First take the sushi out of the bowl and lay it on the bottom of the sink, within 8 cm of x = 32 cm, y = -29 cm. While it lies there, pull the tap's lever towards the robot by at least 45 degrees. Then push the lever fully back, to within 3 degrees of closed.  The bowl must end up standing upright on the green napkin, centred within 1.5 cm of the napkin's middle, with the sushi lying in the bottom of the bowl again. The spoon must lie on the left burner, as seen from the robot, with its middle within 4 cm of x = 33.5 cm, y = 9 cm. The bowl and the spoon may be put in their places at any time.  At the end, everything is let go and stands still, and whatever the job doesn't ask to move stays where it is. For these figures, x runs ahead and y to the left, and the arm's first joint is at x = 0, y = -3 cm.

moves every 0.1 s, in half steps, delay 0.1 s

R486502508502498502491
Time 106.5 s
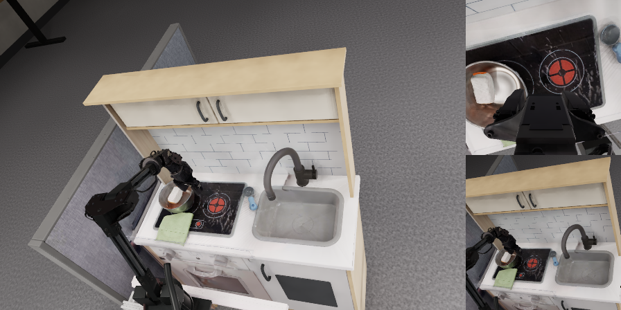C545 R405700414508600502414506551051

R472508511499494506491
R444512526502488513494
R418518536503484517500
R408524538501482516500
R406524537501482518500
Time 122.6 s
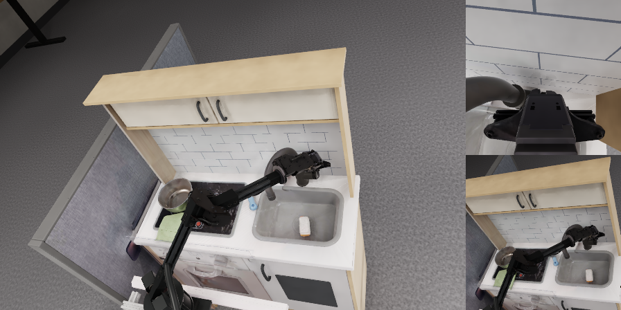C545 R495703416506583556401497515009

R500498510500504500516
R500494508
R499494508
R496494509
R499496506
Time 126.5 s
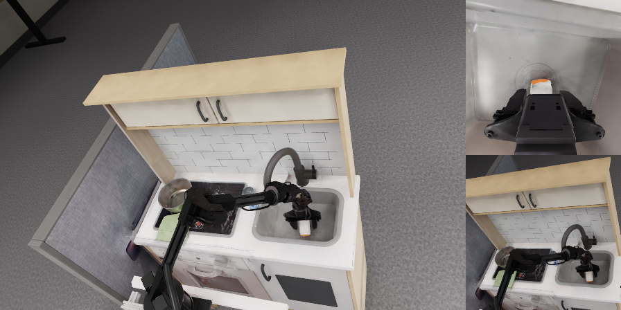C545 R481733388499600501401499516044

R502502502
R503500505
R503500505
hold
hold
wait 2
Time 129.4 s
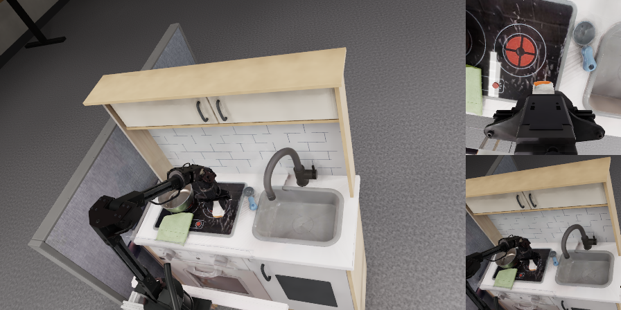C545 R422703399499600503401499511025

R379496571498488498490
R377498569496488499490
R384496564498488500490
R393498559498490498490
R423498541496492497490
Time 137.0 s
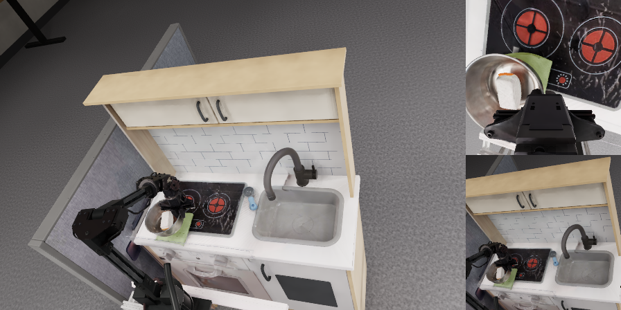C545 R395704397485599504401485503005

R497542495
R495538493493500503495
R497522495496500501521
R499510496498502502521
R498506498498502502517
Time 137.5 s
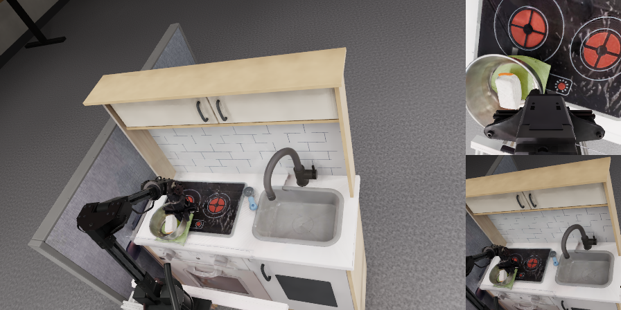C545 R395709397485599503401485502009

R498506498
R498506498
R498506498
R498504498
hold
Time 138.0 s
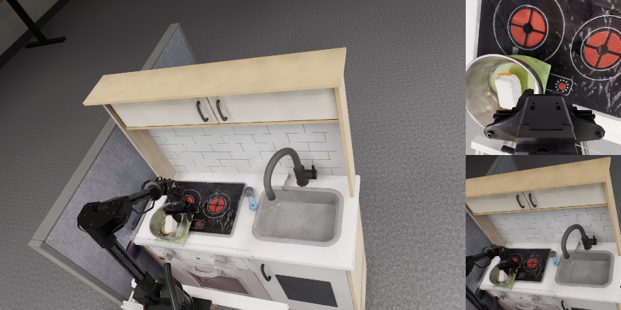C545 R395710397485599503401485503024

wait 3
R504480503502500498500
R507462505
R519444506503498496511
R530432512505496497511
R564460516503492493507
R590492519500488490500
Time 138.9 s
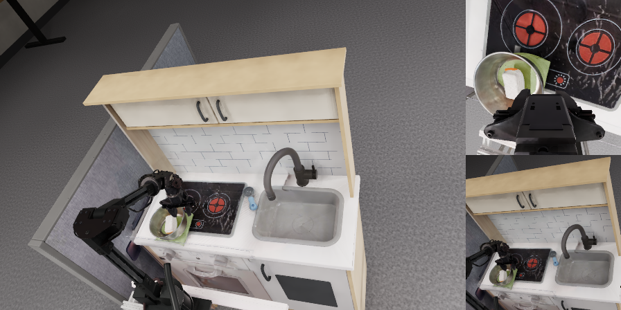C545 R398701398484599503401484501034

R614514521500488490500
R628528524500486488500
R634532523498488487500
R634534523498488489500
R623532519498488489500
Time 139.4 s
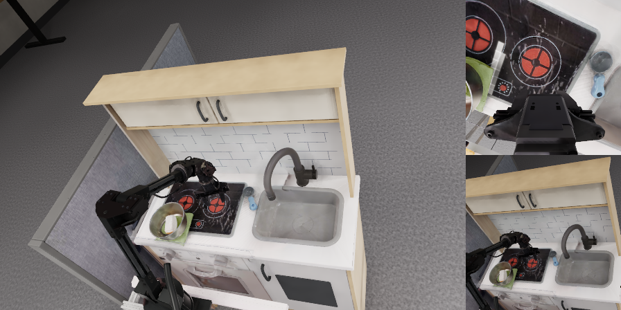C545 R424705405492600502401493486034

R614530513498490491500
R582520509497492493500
R554514504497496495500
R529506499
R513500496
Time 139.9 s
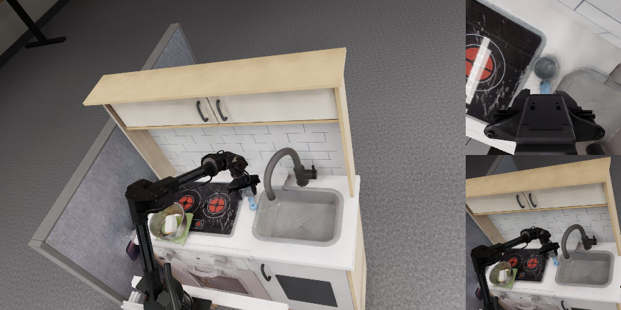C545 R444710409498600503402498480034

R507498495
R507498497
R507498497
R507496497
R502498498
hold
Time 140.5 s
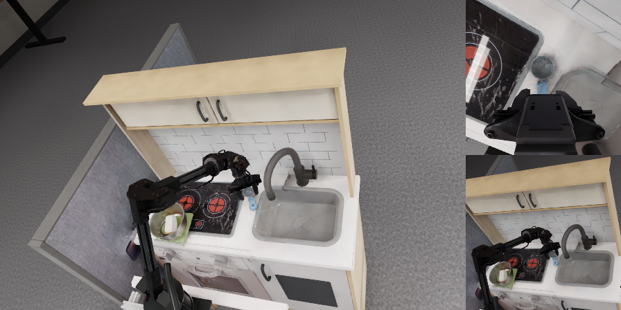C545 R445710409498600502402499479034

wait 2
R498514498
R496530499
R494546501
R491556502502500502500
R490546500
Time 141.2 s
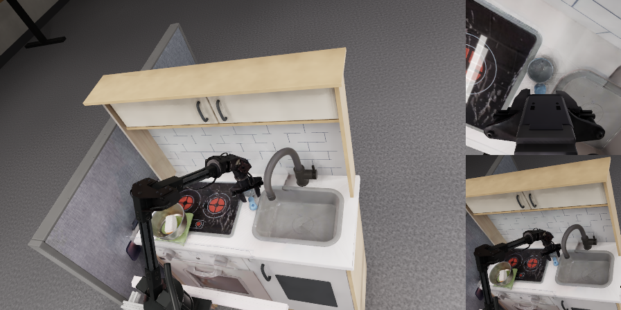C545 R446715409499600502402500479034

R492532499
R494516501
R496506501
R498502502
R496504501
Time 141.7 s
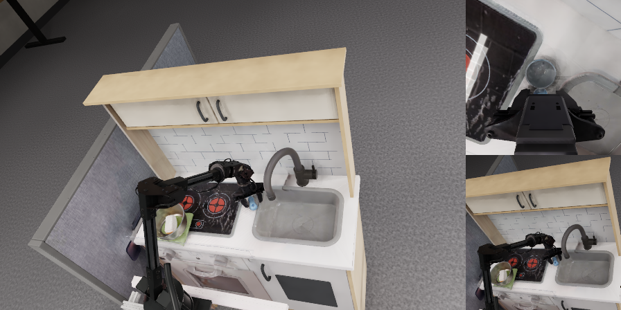C545 R445720408499600501402499479034

R496504501
R496504501
R498502502
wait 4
R498502500500500500472
R498502500500500500472
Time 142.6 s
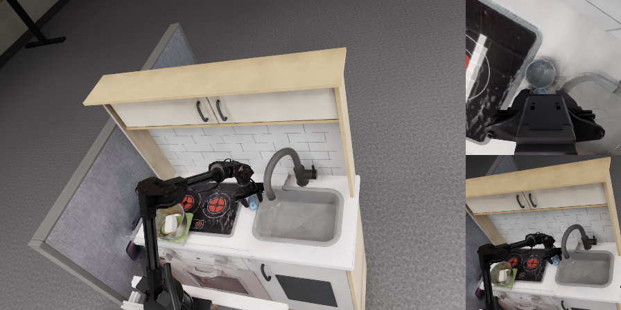C545 R446720409499600502402500479029

R496502497498498502483
R498500500498498500487
R498500500500500500487
R498502498500500500487
R500482502
R501462506
R476452508
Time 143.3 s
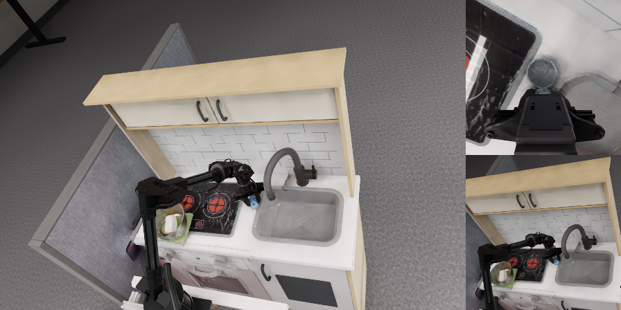C545 R446720409499600503402500479020

R453452512
R420458524503500494490
R395476529
R380482534503494496490
R375484536505494497490
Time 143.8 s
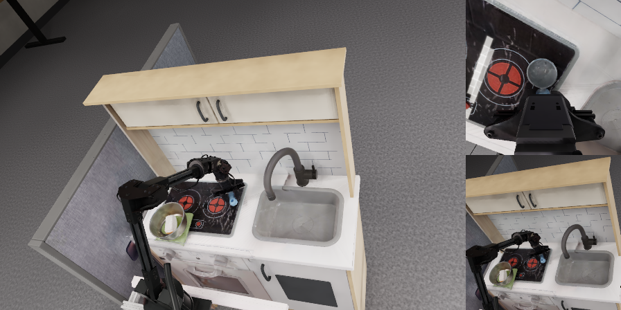C545 R431714411498600500402498481020

R377482536505494497490
R377482536505494497490
R386488532505494497490
R393492527502494498490
R425492523
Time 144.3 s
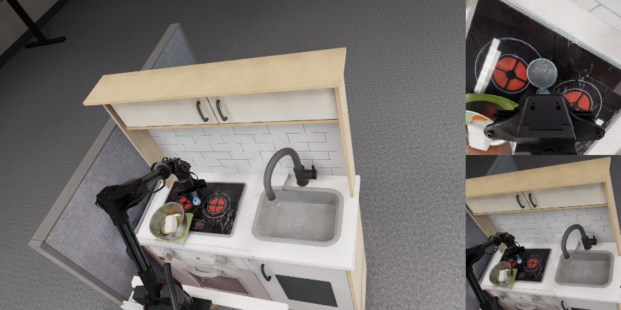C545 R399713418497600501402498481020

R452490517
R478494510
R495494507
R501492506
R503492507
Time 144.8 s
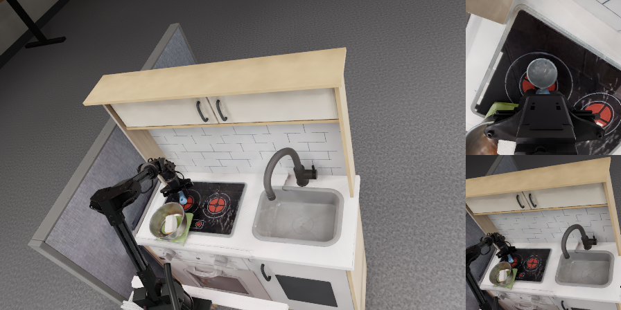C545 R390712420497600501403498478020

R503492507
R503492507
R503494505
R504496503
R502496500
hold
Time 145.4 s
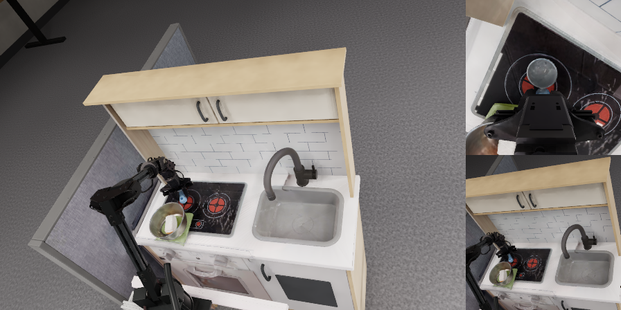C545 R390712421498600501402498478020

hold
R500514498
R501524496
R498530498
R498538500
R500534498
R500524498
R500514498500500500514
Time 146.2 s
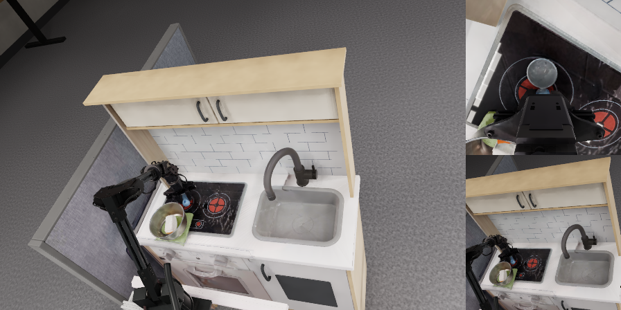C545 R390717421498600502402498479020

R500508498500500500513
R500504498500500500510
R500504498
R500504498
R498504498
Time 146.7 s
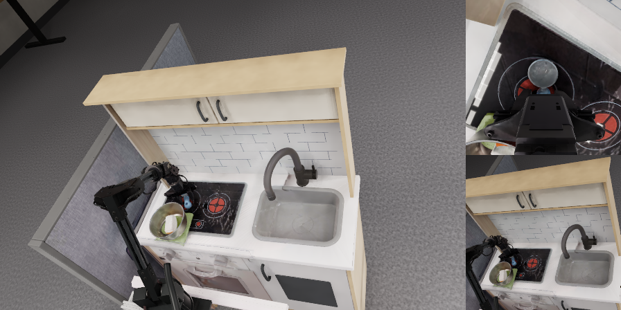C545 R390718421498600502402498479030

hold
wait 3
R499482504502500500500
R501464506
R509436504
R519414497
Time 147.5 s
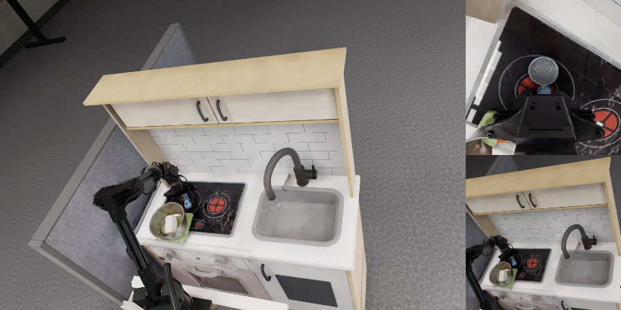C545 R390716420498600500402498479030

R533412486504500499521
R544420472504500499521
R539442475502502500512
R530462481
R516482489
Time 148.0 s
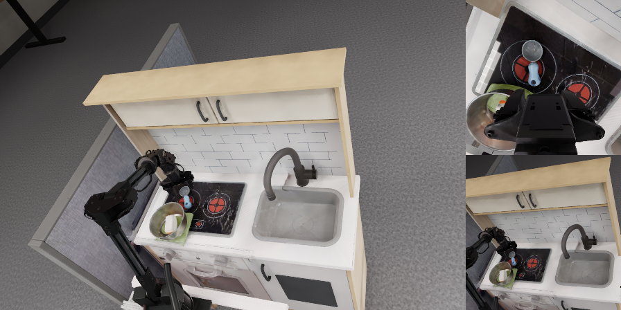C545 R396700416498600503402499479049

R507492493
R503494496
R502494498
R503496496
R503496496
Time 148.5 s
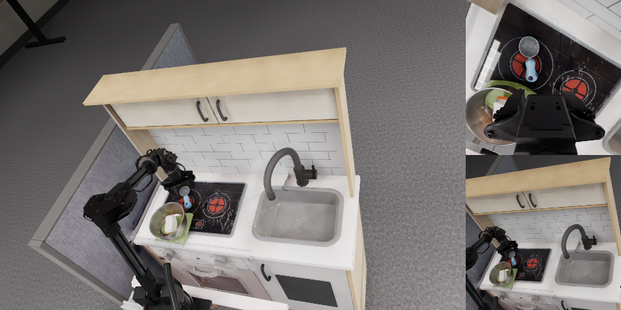C545 R398699416498600502402499479049

R502496498
hold
hold
hold
hold
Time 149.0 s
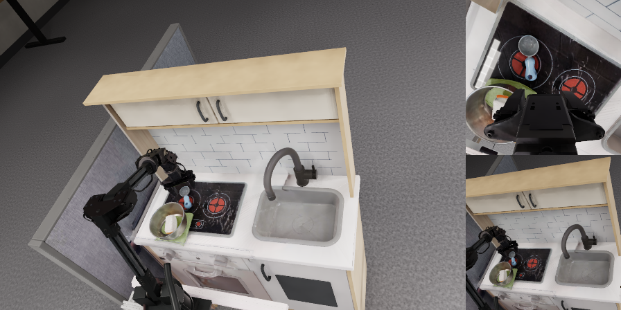C545 R398698415498600502402499479049

hold
hold
hold
hold
hold
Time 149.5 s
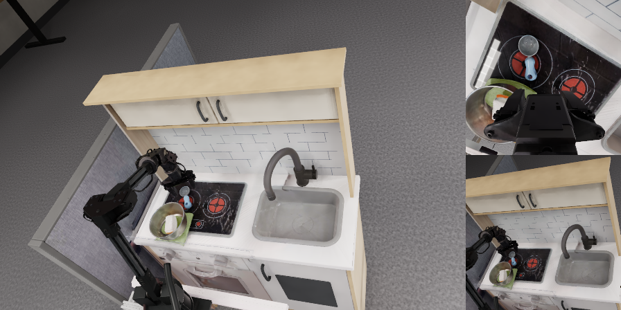C545 R398698415498600502402499479049

hold
hold
hold
hold
hold
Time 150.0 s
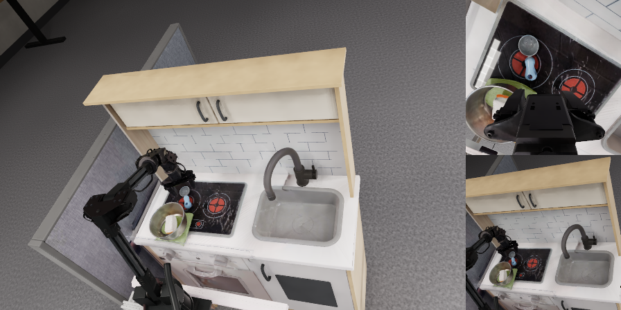C545 R398698415498600502402499479049

done
